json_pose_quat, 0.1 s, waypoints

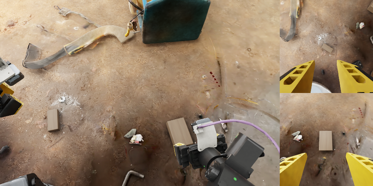R 272 -239 138, 56 30 -77, 49 -87 1, 90. L 234 302 244, 35 -21 -91, -49 -87 1, 48. Camera 101 -106 744, 43 12 -89, 26 -97 0
{"right": {"position": [0.272, -0.239, 0.138], "rotation": [0.080, -0.910, -0.241, -0.327], "gripper": 0.090}, "left": {"position": [0.234, 0.302, 0.244], "rotation": [0.059, 0.945, -0.249, 0.202], "gripper": 0.048}}

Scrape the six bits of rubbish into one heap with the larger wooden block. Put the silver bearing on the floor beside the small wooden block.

{"done": true}
